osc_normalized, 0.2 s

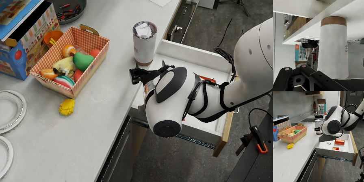R 617 -25 299, 63 -68 -37, 73 69 -2, 88. Camera 274 493 1041, 35 -44 -83, -79 -62 0

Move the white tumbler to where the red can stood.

[-0.003, 0.002, 0.000, 0.000, 0.000, 0.000, -1.00]
